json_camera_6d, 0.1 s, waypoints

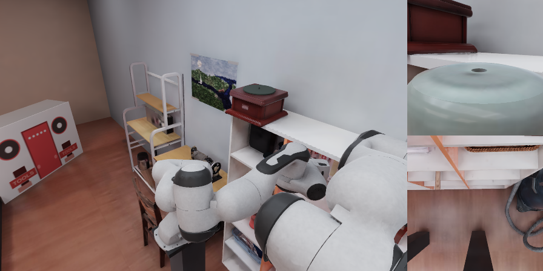R 555 231 681, -2 88 48, 60 39 -70, 78. L 434 102 1037, 17 -32 93, 99 5 -16, 71. Camera 842, 0 -88 -47
{"right": {"position": [0.555, 0.231, 0.681], "rotation": [0.801, -0.274, 0.532, 0.598, 0.394, -0.698], "gripper": 0.078}, "left": {"position": [0.434, 0.102, 1.037], "rotation": [-0.007, -0.945, -0.327, 0.985, 0.050, -0.163], "gripper": 0.071}}

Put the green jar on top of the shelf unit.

{"right": {"position": [0.555, 0.231, 0.681], "rotation": [0.802, -0.274, 0.532, 0.598, 0.394, -0.698], "gripper": 0.078}, "left": {"position": [0.409, -0.018, 1.022], "rotation": [0.048, -0.962, -0.268, 0.976, 0.103, -0.194], "gripper": 0.065}}
